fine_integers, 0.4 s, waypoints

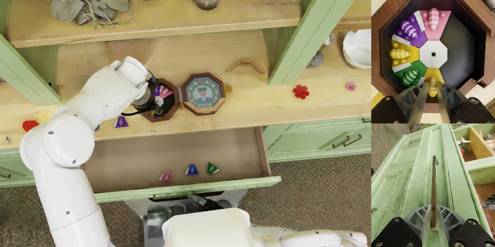R 216 -1 66, 63 75 -19, 29 0 96, 9. L 529 124 222, 10 -9 -99, -67 -74 0, 12. Camera 89 35 1233, 34 -4 -94, -11 -99 0
21579,-101,6575,9932,19847,17715,923,52950,12424,22183,28802,-11031,1983,1248

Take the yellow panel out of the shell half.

21100,-11,6672,9915,19886,17814,0,52997,12362,23746,28802,-11031,1983,0
